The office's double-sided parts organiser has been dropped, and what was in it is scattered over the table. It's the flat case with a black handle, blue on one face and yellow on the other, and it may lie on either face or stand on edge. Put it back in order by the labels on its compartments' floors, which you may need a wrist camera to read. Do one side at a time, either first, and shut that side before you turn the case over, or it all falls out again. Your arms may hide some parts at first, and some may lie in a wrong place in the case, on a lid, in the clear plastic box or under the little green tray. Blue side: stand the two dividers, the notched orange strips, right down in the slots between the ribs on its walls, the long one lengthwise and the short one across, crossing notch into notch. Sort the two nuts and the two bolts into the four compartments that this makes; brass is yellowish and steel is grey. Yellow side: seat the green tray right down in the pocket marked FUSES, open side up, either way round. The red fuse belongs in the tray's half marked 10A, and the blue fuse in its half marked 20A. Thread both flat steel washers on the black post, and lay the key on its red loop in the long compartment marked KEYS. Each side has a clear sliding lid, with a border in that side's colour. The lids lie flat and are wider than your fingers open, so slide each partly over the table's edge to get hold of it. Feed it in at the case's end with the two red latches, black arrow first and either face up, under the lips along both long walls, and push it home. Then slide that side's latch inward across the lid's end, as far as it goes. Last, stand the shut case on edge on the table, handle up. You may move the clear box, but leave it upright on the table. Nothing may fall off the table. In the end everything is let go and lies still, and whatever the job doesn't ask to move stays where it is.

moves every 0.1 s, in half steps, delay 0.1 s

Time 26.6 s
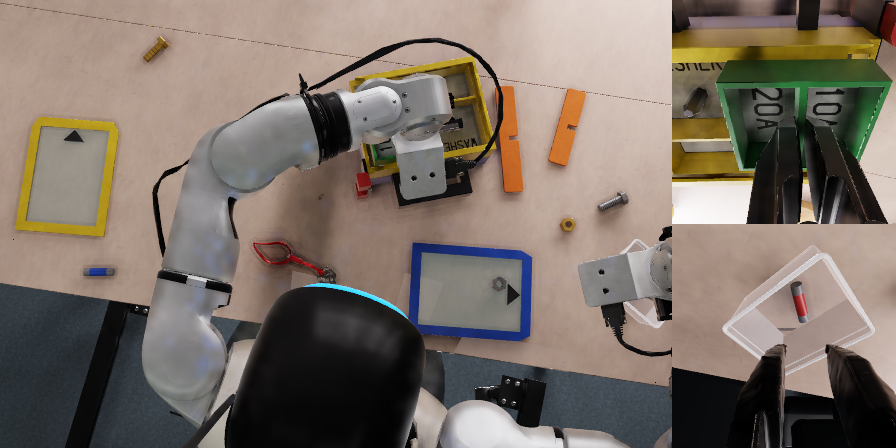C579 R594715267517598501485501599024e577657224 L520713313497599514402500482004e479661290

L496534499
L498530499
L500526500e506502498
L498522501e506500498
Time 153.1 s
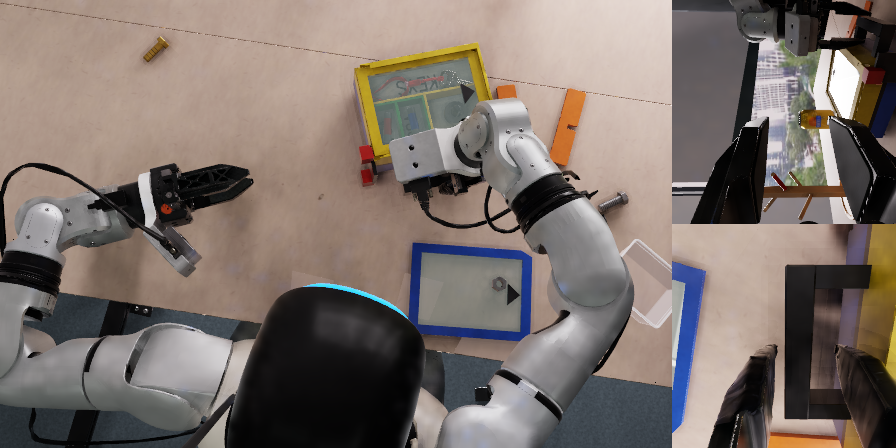C579 R533723301477597495480501598034e558666262 L477691294597501525499600498034e420680246

R500526494
R499526496
R499520496
R501514496
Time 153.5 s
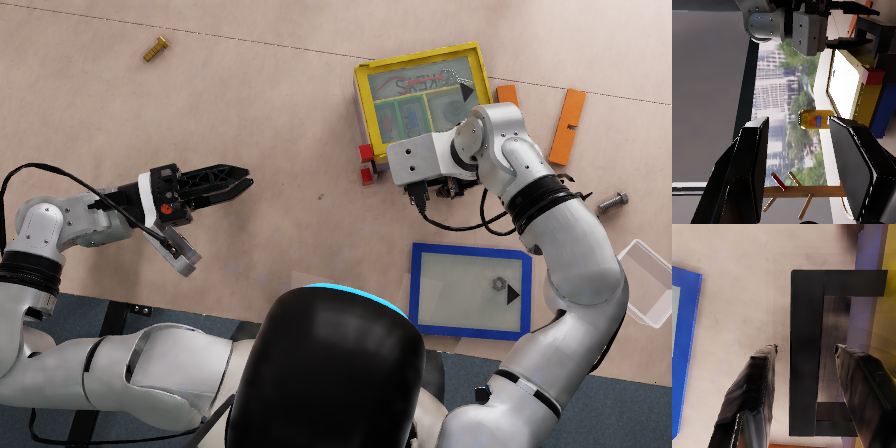C579 R532726301477597494480501598034e558667262 L477691294597501525499600498034e420680246

R503510495
R503510495
R503510497
R503510497
R501506496
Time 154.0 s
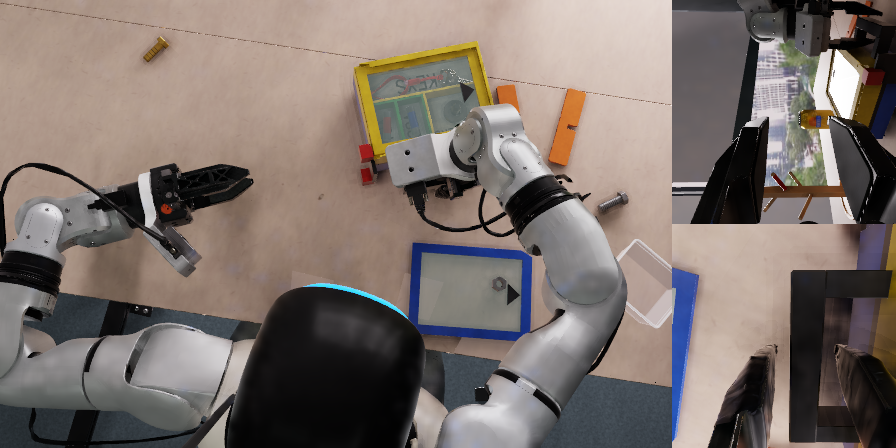C579 R532726301477597495480501598034e557668262 L477691294597501525499600498034e420680246

R501504496
hold
hold
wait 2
R500500500498500501466
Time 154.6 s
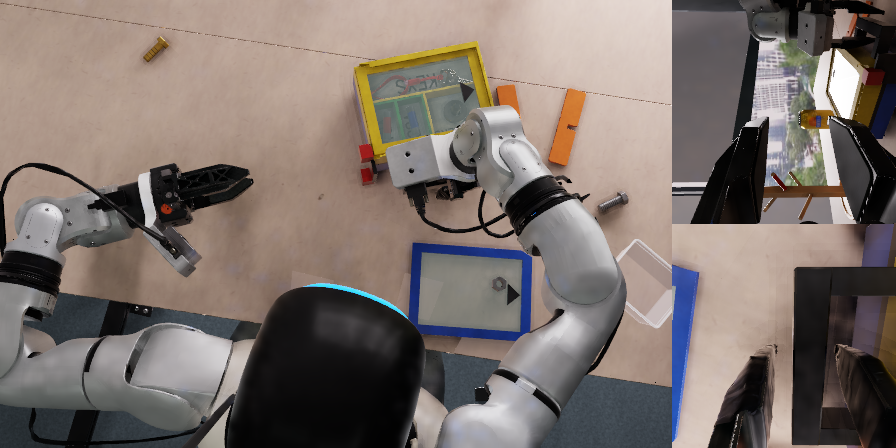C579 R533727301478597494480501598034e557668262 L477691294597501525499600498034e420680246

R500500500498500501466
R500500500501500502479
R499500498500500500485
R499500498500500500485
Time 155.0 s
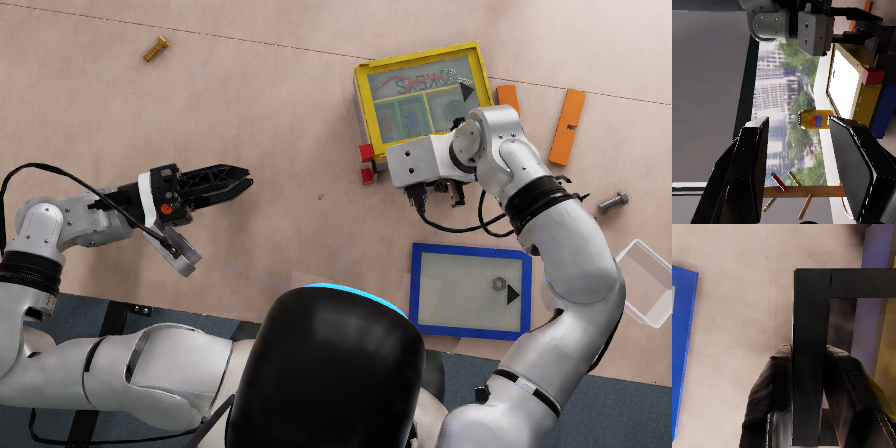C579 R533727301478597494480501598016e557668262 L477691294597501525499600498034e420680246

R500500500500502500485
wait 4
R494472502497504505490
R486446502497508509490
R470430505492518521490
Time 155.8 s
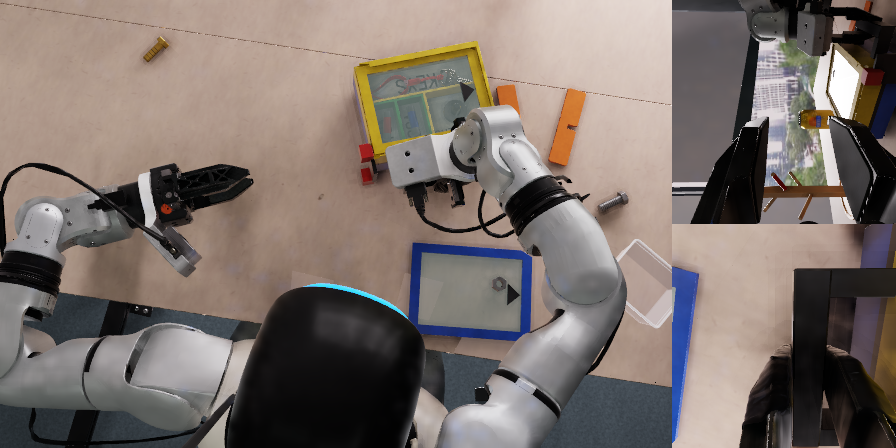C579 R533726300478597493482503598016e558668262 L477691294597501525499600498034e420680246

R455428516495526531490
R443426526497528539490
R442426528497530539490
R443426526496530537490
